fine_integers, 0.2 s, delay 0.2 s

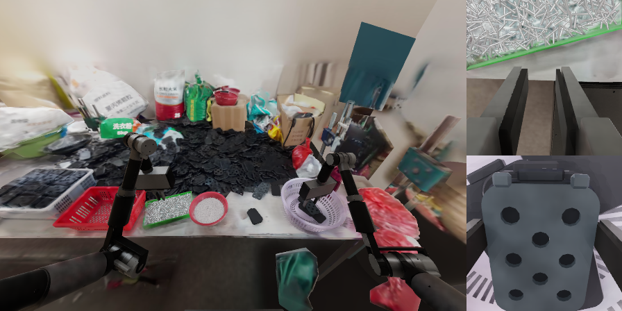R 606 -399 46, -1 0 -100, 26 -97 0, 54. L 547 316 179, 0 -1 -100, 3 -100 0, 14. Base. Camera 142 1 716, 80 0 -61, 0 -100 0
60589,-39892,4648,31148,4056,-147,5443,54675,31574,17868,31362,483,-44,1404,0,0,0

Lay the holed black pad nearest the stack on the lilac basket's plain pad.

60642,-39789,4899,31125,4109,-3,6943,54664,31578,17847,31361,469,-66,1374,0,0,-5
